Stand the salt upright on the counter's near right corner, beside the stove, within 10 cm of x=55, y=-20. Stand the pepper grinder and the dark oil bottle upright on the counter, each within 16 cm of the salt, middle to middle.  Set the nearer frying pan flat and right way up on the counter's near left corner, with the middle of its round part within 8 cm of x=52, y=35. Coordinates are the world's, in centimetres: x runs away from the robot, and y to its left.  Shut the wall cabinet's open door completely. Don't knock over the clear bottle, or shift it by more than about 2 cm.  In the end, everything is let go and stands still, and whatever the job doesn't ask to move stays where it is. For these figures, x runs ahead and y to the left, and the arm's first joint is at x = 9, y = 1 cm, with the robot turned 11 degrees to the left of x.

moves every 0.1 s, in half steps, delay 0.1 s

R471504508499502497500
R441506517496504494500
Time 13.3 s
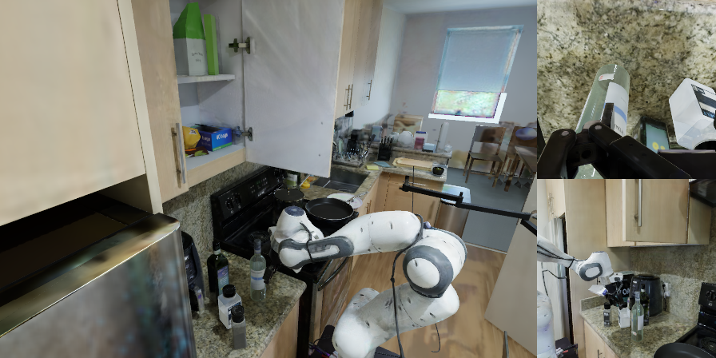C522 R500701487479596517455506411088e600610399

R388504511493506495500
R341502503493506495500
R319502490493506497500
R314506482490508498500
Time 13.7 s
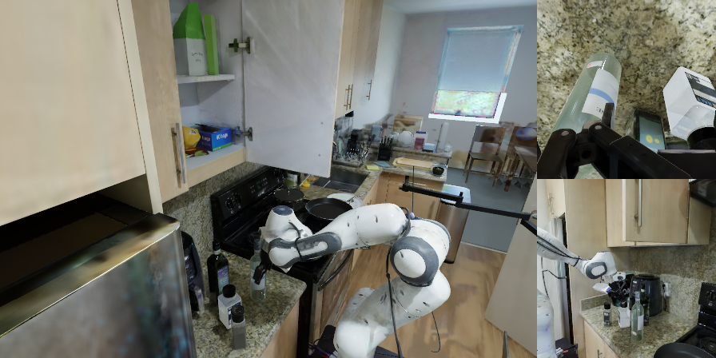C522 R488701486480597516453505412088e592606406

R338508479490508498500
R365506483492508499500
R401502489494508500500
R430498492494506500500
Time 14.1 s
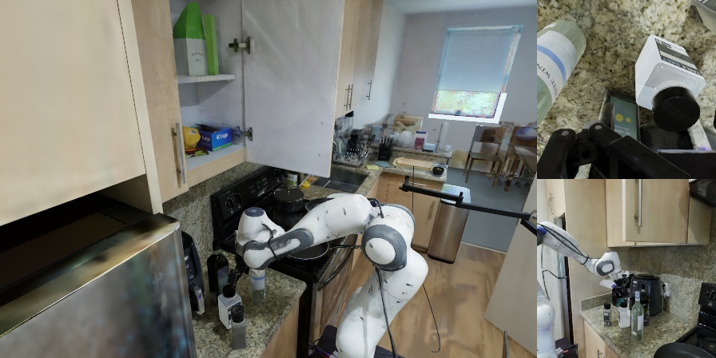C522 R466703482482598512451502413088e576602415

R457494496495504502500
R473492498
R484492498
R486492497
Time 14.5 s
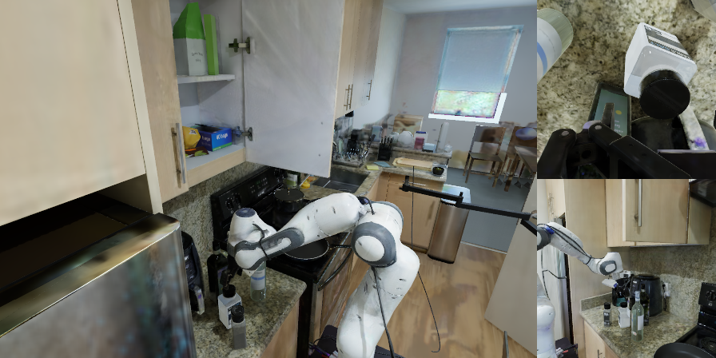C522 R461704481483598511450501413088e571601417

R488492497
R488492497
R490494498
R493496497
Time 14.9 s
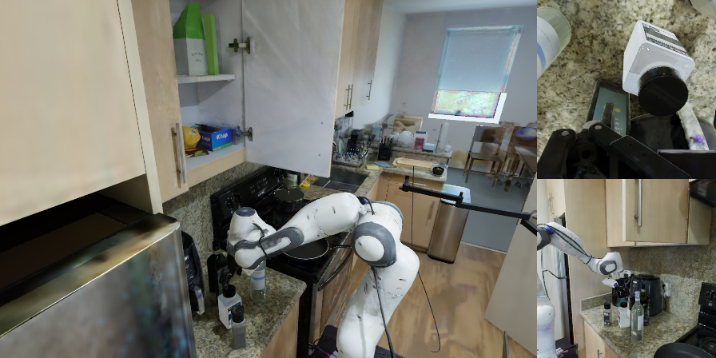C522 R460703481482598511450500413088e570601417

R497500497
hold
hold
hold
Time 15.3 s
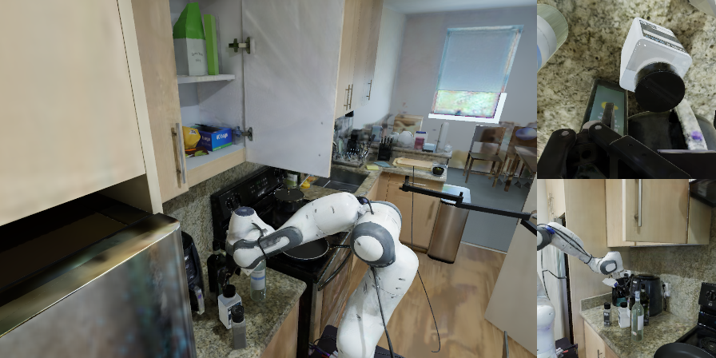C522 R459703481481598511450500414088e570601417

hold
hold
hold
R503536497498500495500
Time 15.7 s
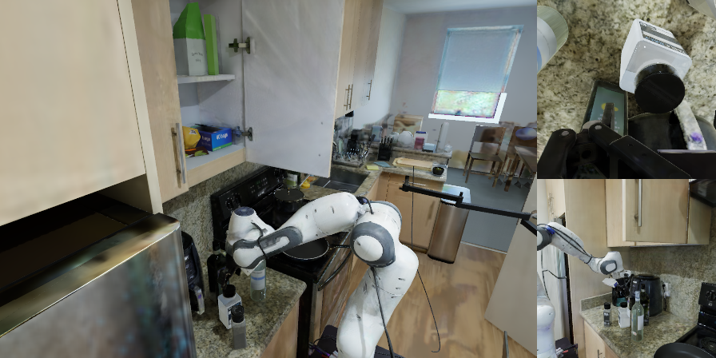C522 R459703481482598510450500414088e569601418

R506576496497500492500
R496590499498500495500
R486590503500500500500
R477566508504500506500
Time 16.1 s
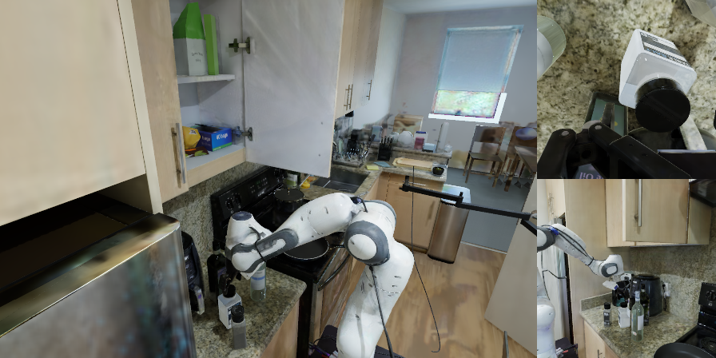C522 R460710480486599508450500414088e566601419

R477542508505500509500
R485522505505500509460
R492508503503500508460
R496502500503500508460
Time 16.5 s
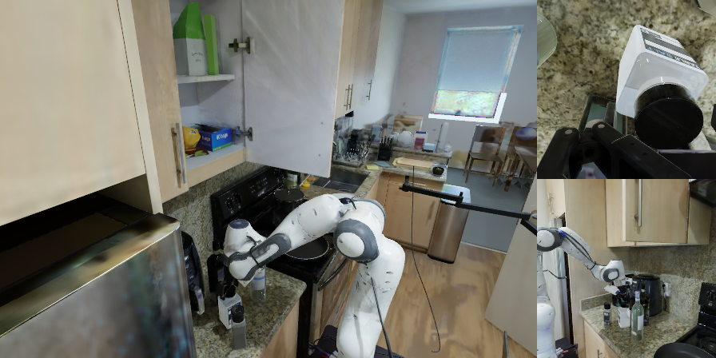C522 R457717481485598509449500414079e560602422

R497502501504500506460
R500502500504500506460
R500502500504500506460
R500502500502500505460
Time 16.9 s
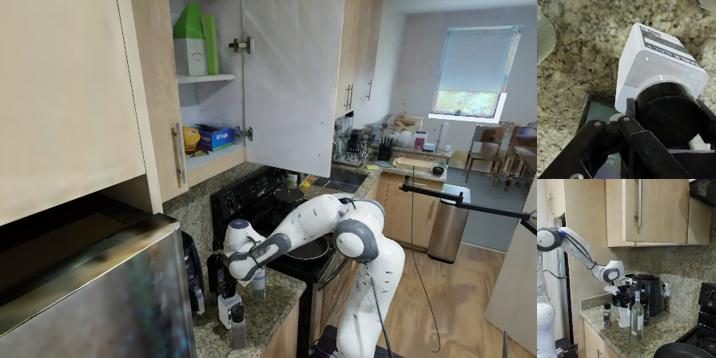C522 R456717482484598509449500414054e560602422

R503504499503500503460
R505504498
R505504498
R505504498
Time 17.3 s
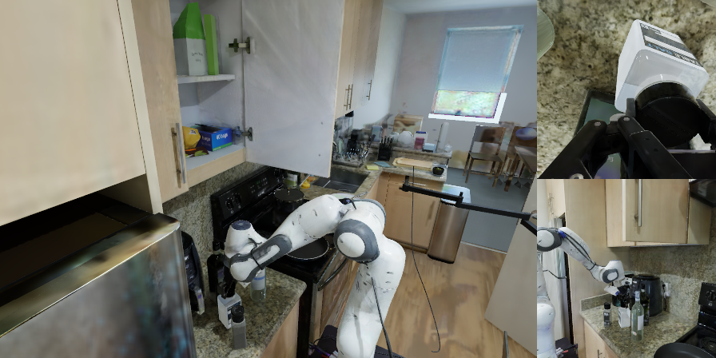C522 R456717482482598511449500414054e561602422

R505502498
R500476500500500500490
R494448504501500503490
R497438501
R500428500500500500490
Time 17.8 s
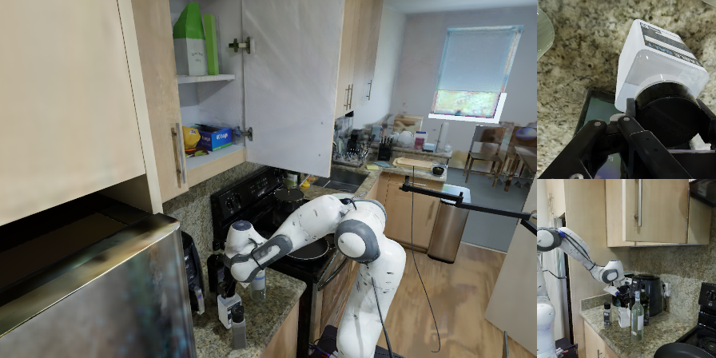C522 R456717482481598511449500414054e561602422

R503430499
R503436499499500497490
R499444502
R496452505
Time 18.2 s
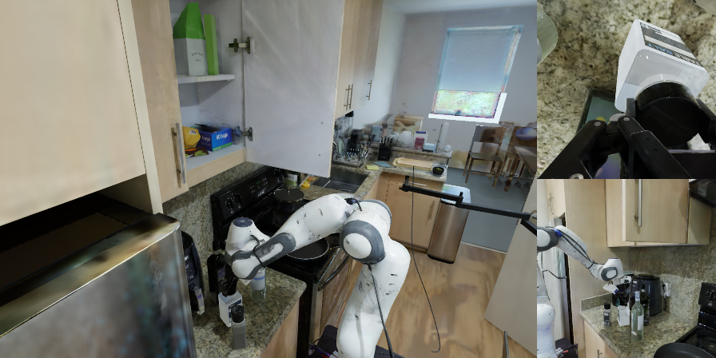C522 R458713481482598510449499414054e564601420

R491456507
R490458509
R490458509
R491460507
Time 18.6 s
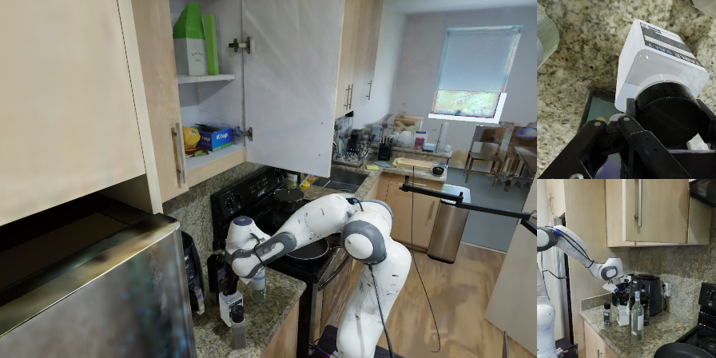C522 R458711481482598510449499414054e565601420

R493472506
R499486504
hold
R502506501
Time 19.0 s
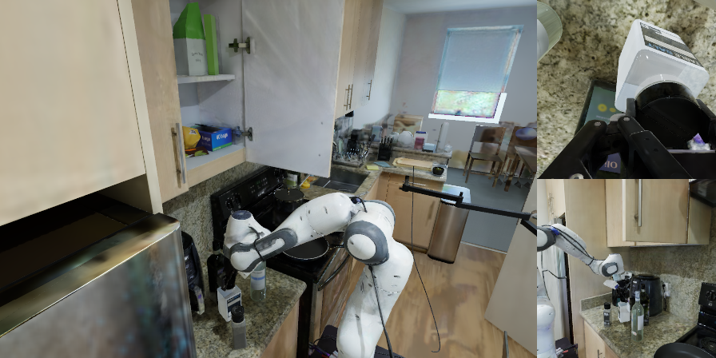C522 R456706481482598510449499414054e566601419

R502508501
R501508503
R499506502
R536506495
R572504488
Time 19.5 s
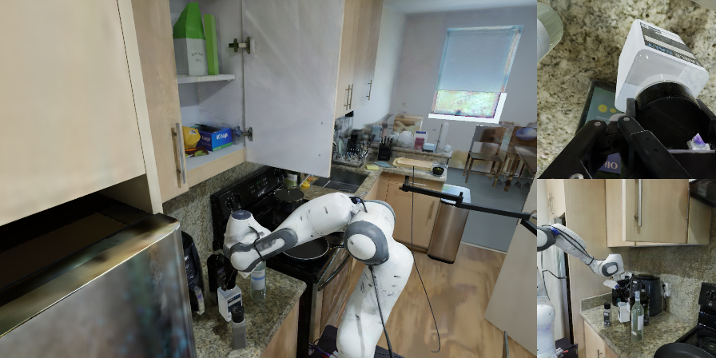C522 R457706481482598510449500414054e567601419

R618500495501498503490
R652490507
R676484517503498508490
R688482519503496508490
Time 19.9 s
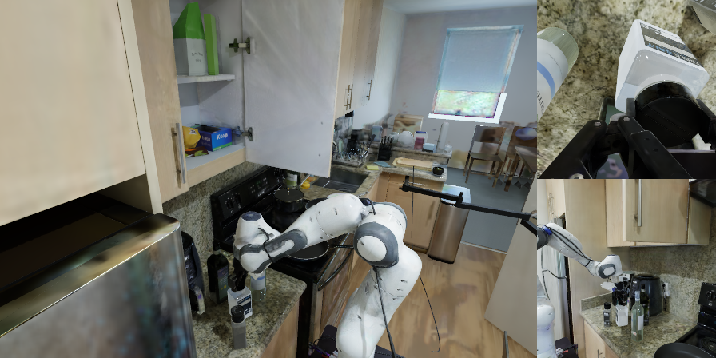C522 R470708482484598510448500414054e575602415

R688484525503496508490
R683488532502496505490
R674494565502498501490
R663498598499498497490
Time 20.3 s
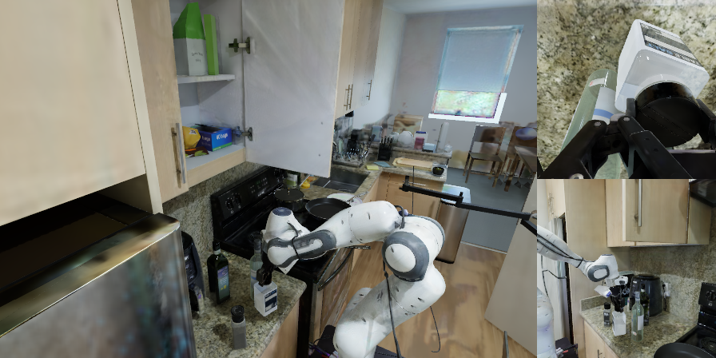C522 R497707489483598511448501415054e591605407

R625500640501498496490
R588502673
R538506681
R499516685500496496490
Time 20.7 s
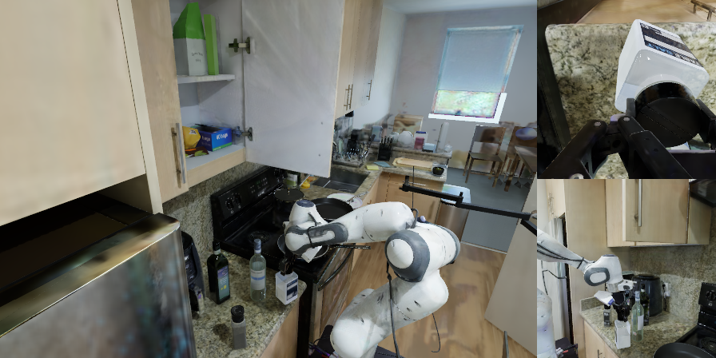C522 R517706507484598511447501415054e594606406

R474538656497494497490
R461556624496494500490
R464562589497494501490
R471560566500496504490
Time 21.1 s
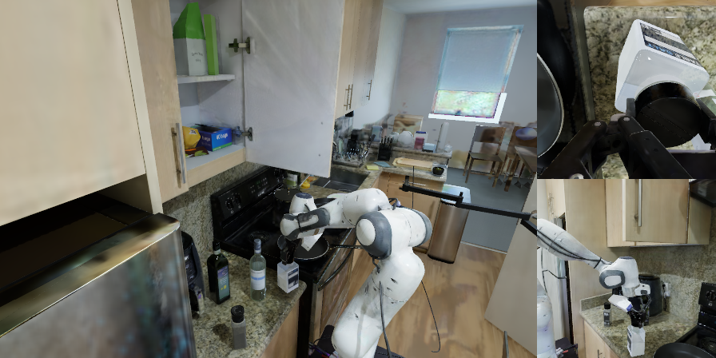C522 R518710525485599509448500414054e581602421

R479542548504498506490
R481524538507498509490
R484508528507498509490
R490508520504498506490
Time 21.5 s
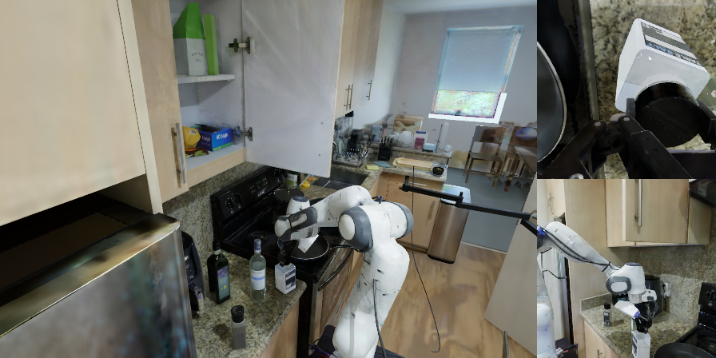C522 R516716531485598509449500414054e573602427

R491508516504500506490
R491508516504500506490
R491508516504500506490
R492508514
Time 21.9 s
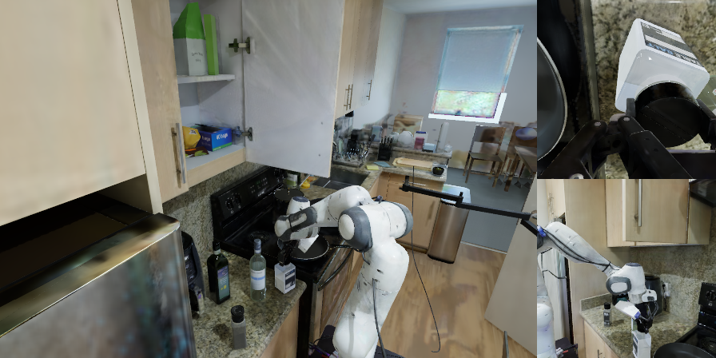C522 R515716532484598509449500414054e572602428

R494508510
R495508507
R499506504
R500506500
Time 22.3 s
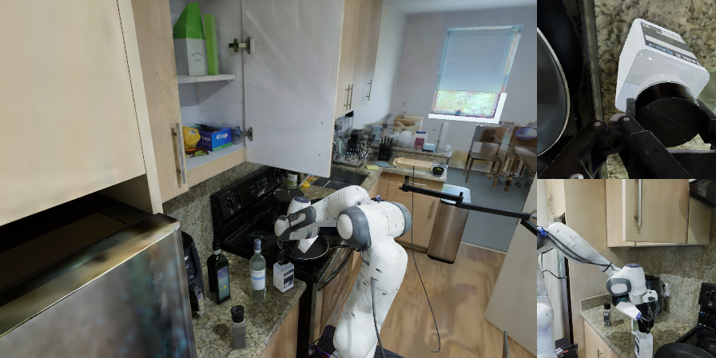C522 R514717533482598511449500414054e572602428

R501506498
R501506498
R501506498
R501506498
R501506498
R501506498
R501506498
R501506498499500497535
R501506498499500497535
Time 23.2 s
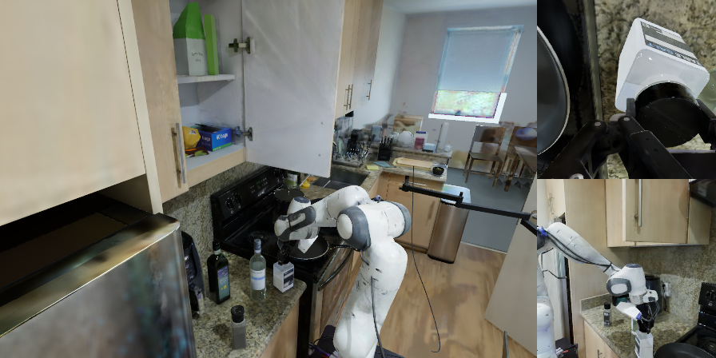C522 R514717533481598511449500414054e571602429

R501506498499500497535
R503502499498500499526
R502496501500500500517
R500490500499500502506
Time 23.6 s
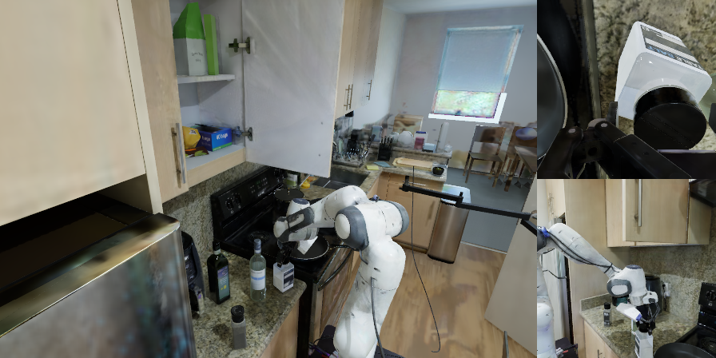C522 R514719533483598510450500414085e570602429

R500490500
R501492498
R501494496
R502496494
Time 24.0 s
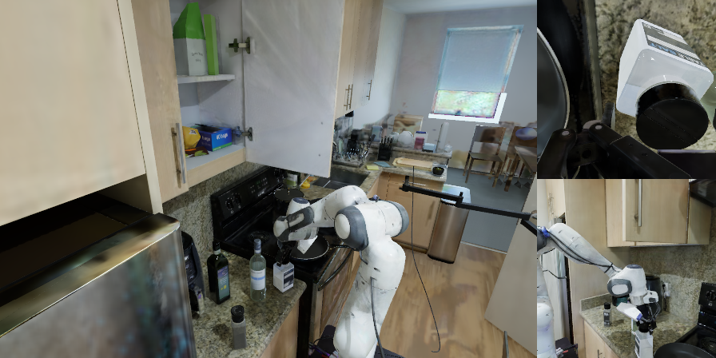C522 R514718534482598511449500414088e570602429

R502496494
R502496494
R502496494
R500450494502500505500
R498404495506500511500
R507388455503498510500
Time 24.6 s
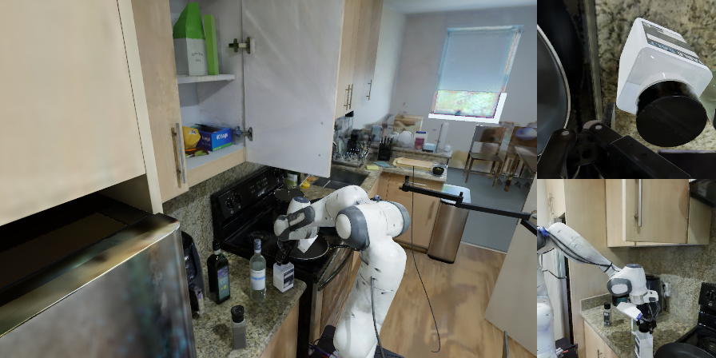C522 R514716534481598511449500414088e572602428

R520392413499496504500
R509416370498496499500
R492440342501496496500
R476464327503494493500
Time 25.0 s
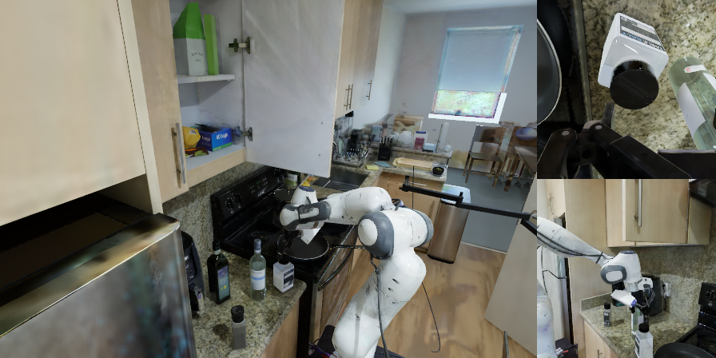C522 R513700524476597509453496412088e585603418

R472480323504494491500
R464494331504496491500
R459504339504496489500
R444518349504498489500
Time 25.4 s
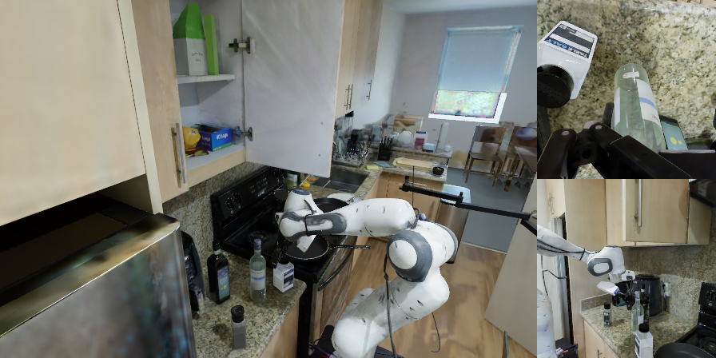C522 R506695498478597506458496409088e596607405

R427528353504496489500
R407534362503496493500
R392538366502496494500
R386538381503498499500
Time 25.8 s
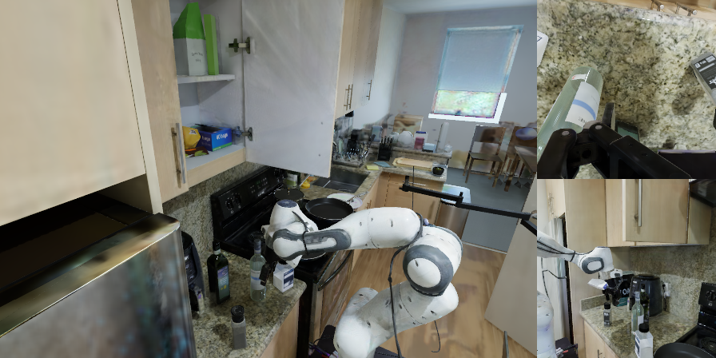C522 R494697476482598506463499407088e600610401

R383538395504498501500
R397536414
R408534429504500501500
R428526450
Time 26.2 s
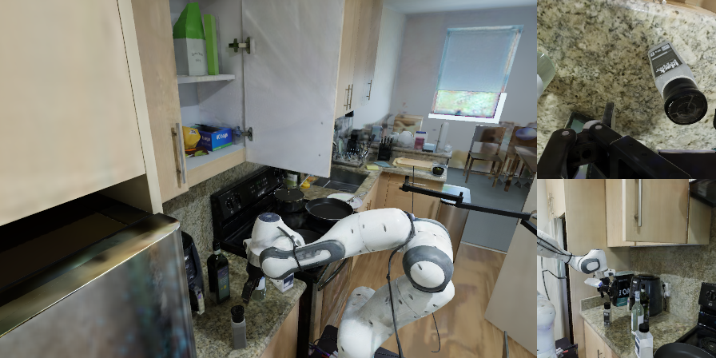C522 R479700458482598506466500406088e597608403

R441516466501502503500
R459510484
R470508494
R478508502501506503500
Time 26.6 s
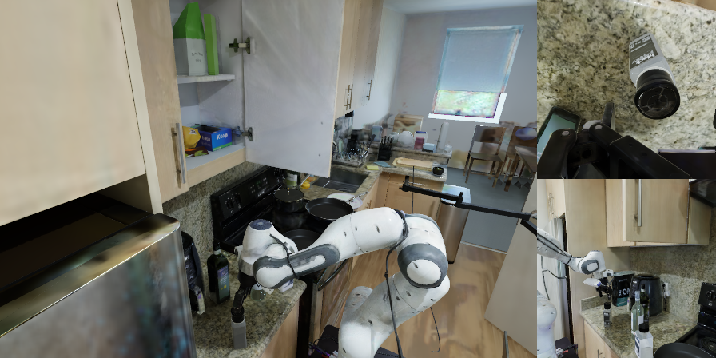C522 R473702452481598506468500405088e594606405

R480508503501506503500
R480510501502506501500
R482510501
R485510500
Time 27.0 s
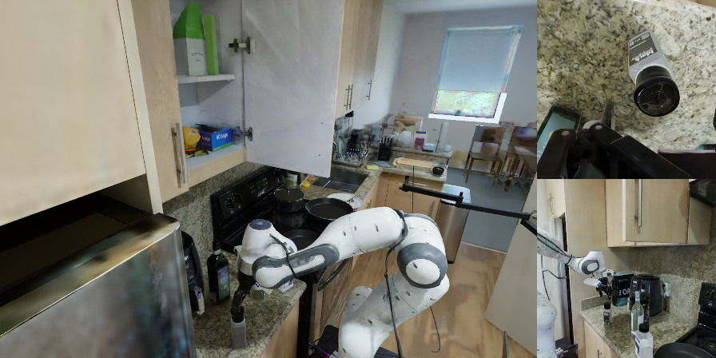C522 R472702452480598506467499406088e593606405

R488506502
R494504504
R498500506
R502498505
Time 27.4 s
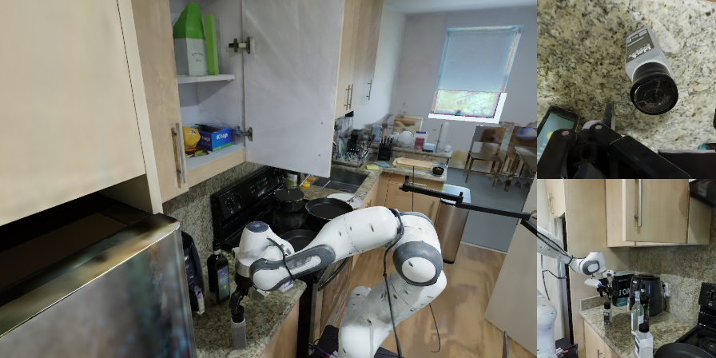C522 R470703452481598507465499406088e591605406

R503498503
R505498504
R505498504
R505498504
R506498502
R506498502
R504498501
R504498501
R504498500
R504498500
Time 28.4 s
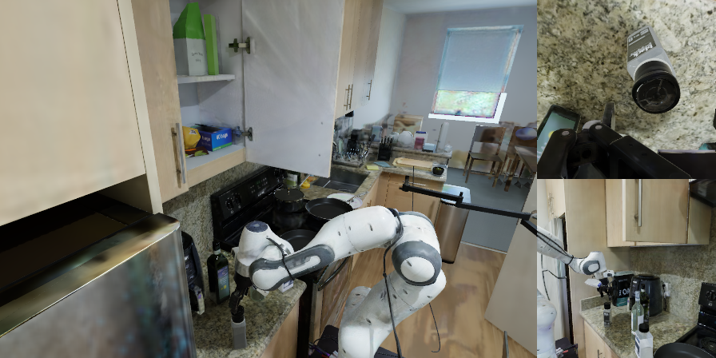C522 R470703453481598507465500406088e590605406

hold
hold
R504500500
R504502500
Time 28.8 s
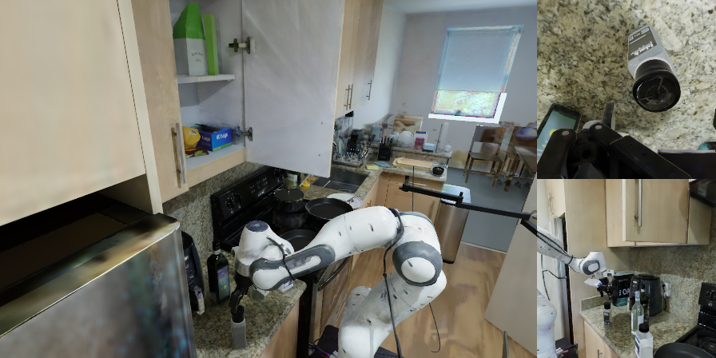C522 R470702453480598507465500406088e591605406

R505504498
R503504497
R508534497497500497500
R510566496497500492500
R503582499496500494500
R488586504
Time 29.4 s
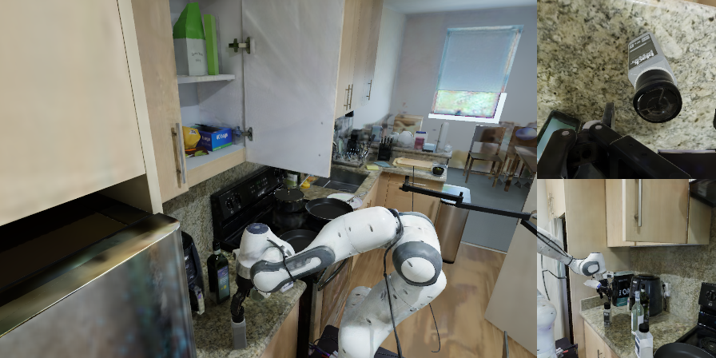C522 R472706452483598507465500406088e590605406

R473574509499500502500
R466562510500500504500
R466544510501498507500
R468530509501498507500
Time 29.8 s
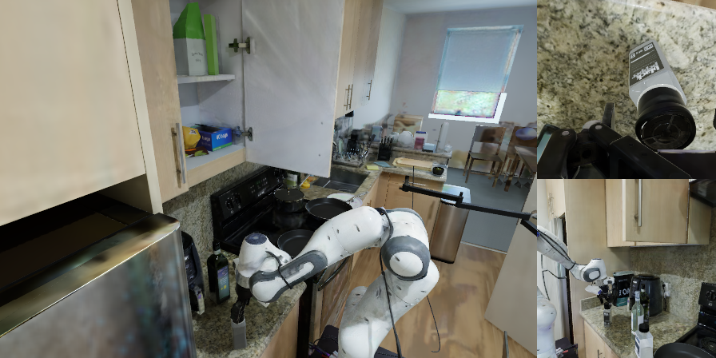C522 R471716453483598506465500406088e584603409

R474520507502500505460
R479512504500500504460
R483508504500500504460
R486508503501500503460
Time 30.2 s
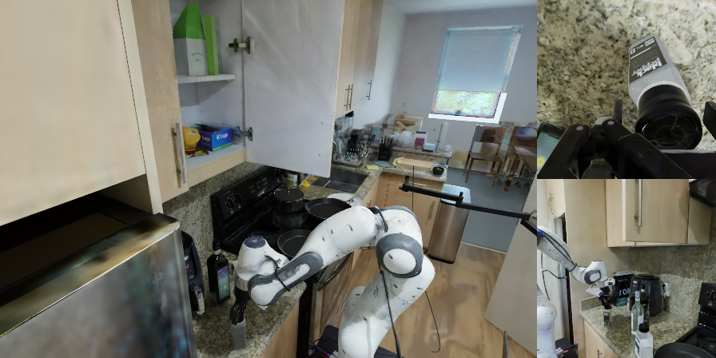C522 R469718453482598507465500406068e581603410

R486508503501500503460
R488508504501500503460
R490508504499500502460
R492508503499500502460
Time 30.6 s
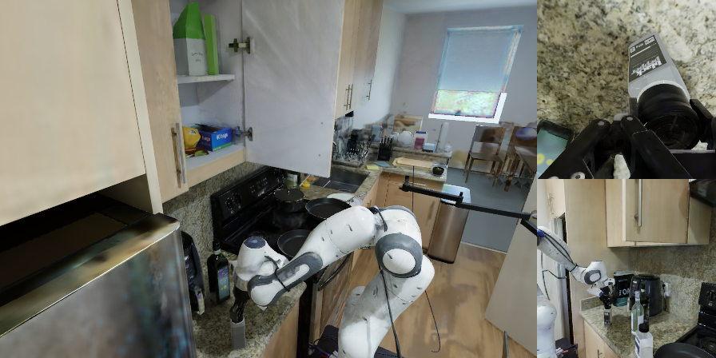C522 R468718454481598507466500406049e581603410

R495508502500500500460
R497508501
R500508500
R500508500
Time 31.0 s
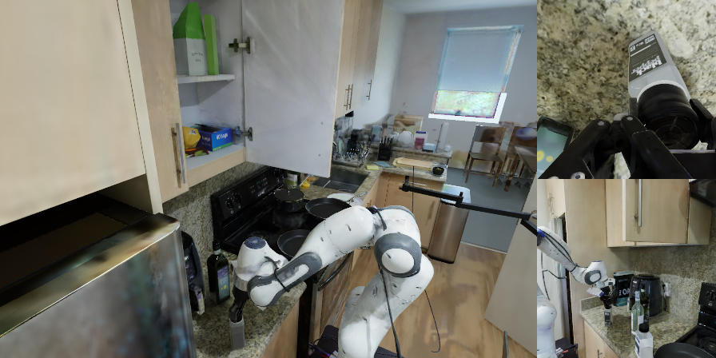C522 R467718454480598508466500406049e580602410

R500508500
R495480502499500502490
R488452504500500504490
R492442503499500502490
R498436499
R510444496497500497490
R517454494
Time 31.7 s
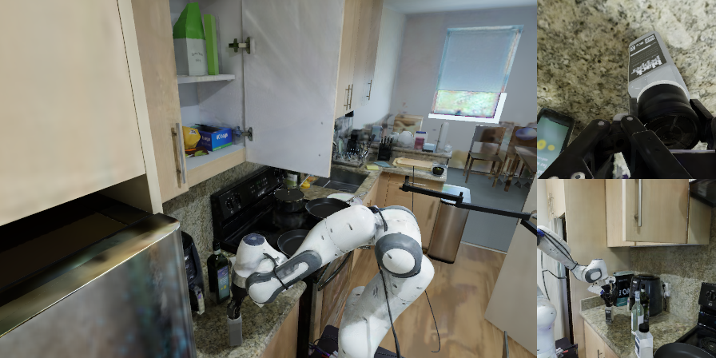C522 R466714455478597508466500406049e581603410

R517464494
R515470495
R512474496
R512476496
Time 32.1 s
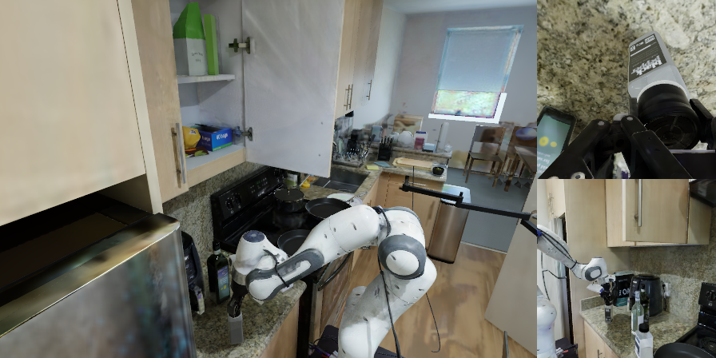C522 R466712454479598508466500406049e583603409

R510478497
R507484499
R503492497
hold
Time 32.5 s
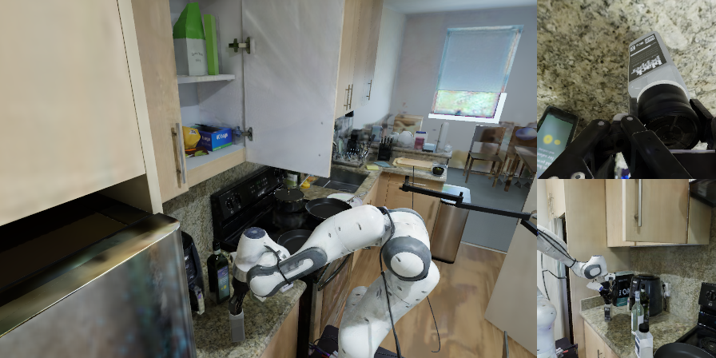C522 R468709454480598508465500406049e585604408

R499504497
R497506497
R497506497
R497506497
R497506497
R497506497
R497504497
R496504499
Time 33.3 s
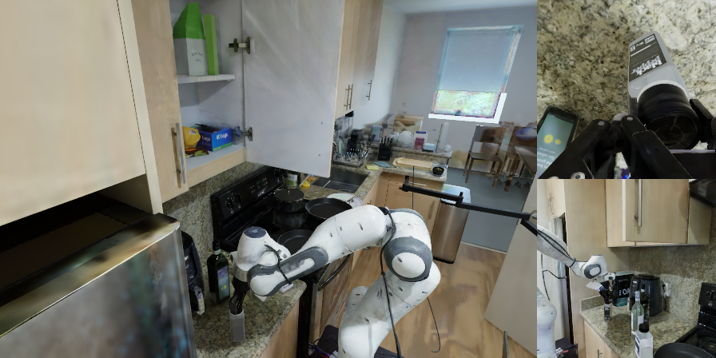C522 R468708454480598507465500406049e586604408

hold
hold
hold
hold
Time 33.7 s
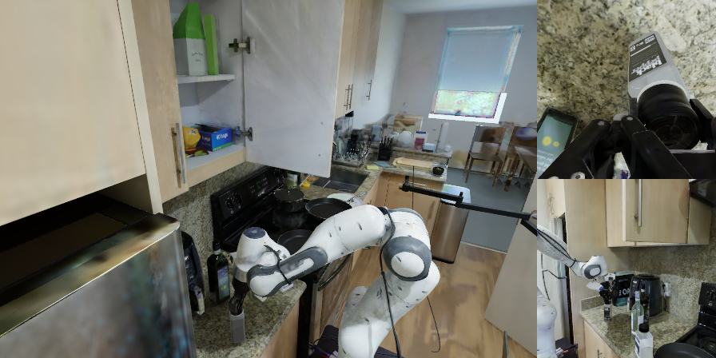C522 R468709454480598507466500406049e585604408

R497498501
R497498501
R497498501
R497498501
R497498501
R513498516502506501490
R531498530502512501490
R558498564502524501490
R584498592503534499490
R608498618503544499490
R624500631503548497490
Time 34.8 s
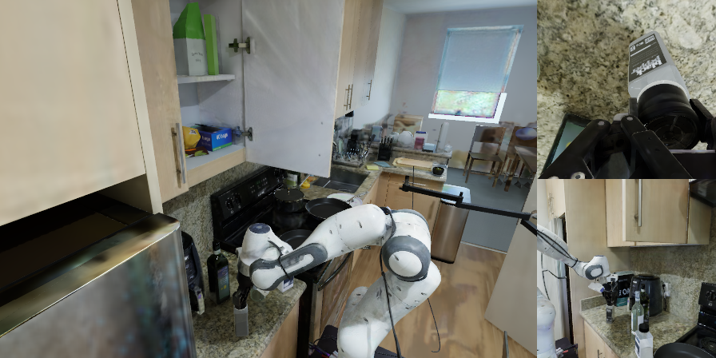C522 R473709463480598507456498410049e586604407

R633500637504552495490
R635500636504552495490
R636506628503552493490
R637512621501552492490
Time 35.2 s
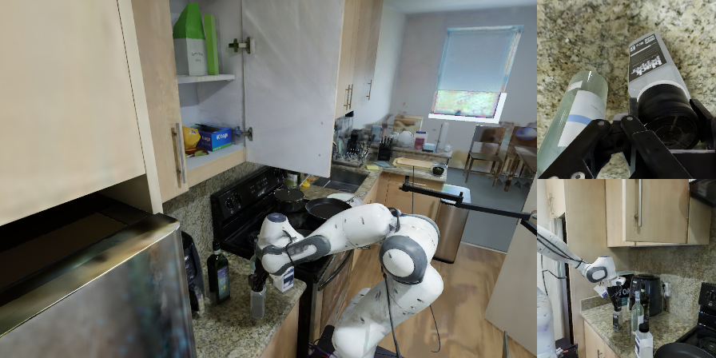C522 R489709485481598512436497423049e587604405

R628528601500548489490
R617544583496542488490
R582554559499530491490
R552556542503522493490
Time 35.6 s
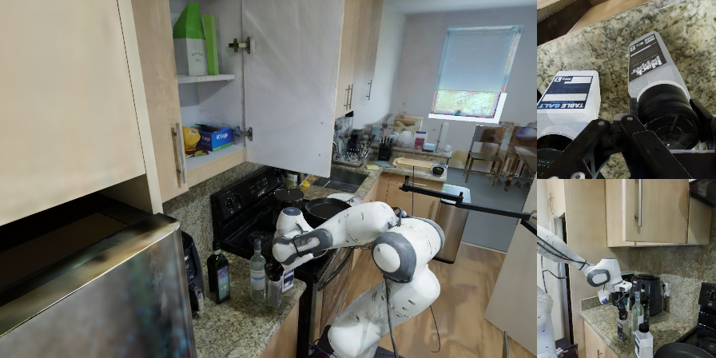C522 R506711500486598514421497439049e585604404

R523544529506514496490
R510534517508508497490
R509520510506506496490
R510512506506504496490
